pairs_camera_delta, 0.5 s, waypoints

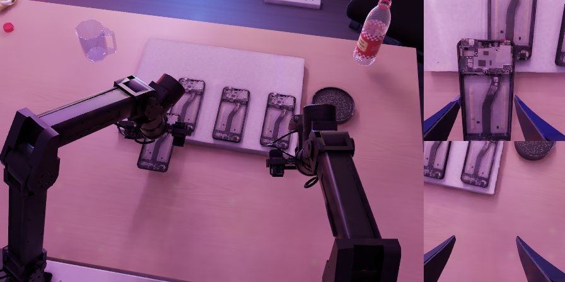R 199 56 1075, -1 15 99, 100 0 1, 86. L -130 -6 1191, 5 28 96, 99 14 -9, 74. Camera 1066, 0 -54 -84

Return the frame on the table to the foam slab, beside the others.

R: position x=+0 y=+0 z=+0 grip=+1 | L: position x=-34 y=-91 z=+62 rotation rx=-0.8 ry=+0.6 rz=+1.0 grip=-11
